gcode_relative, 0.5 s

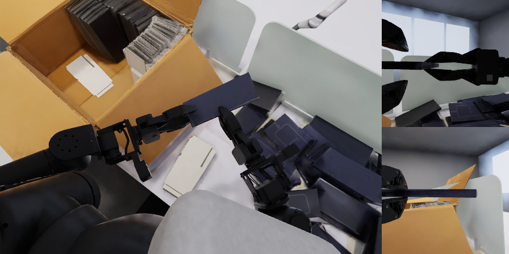R 398 148 291, 43 90 0, -4 2 -100, 12. L 345 209 295, 85 -52 -5, -4 3 -100, 51. Camera 132 63 900, 27 20 -94, 59 -81 0

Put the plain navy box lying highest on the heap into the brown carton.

T1 G91 G1 X0.0 Y0.0 Z-0.1 A0.0 B0.0 C0.0 S7.7
T2 G91 G1 X0.1 Y0.0 Z0.4 A0.0 B0.0 C0.0 S5.1
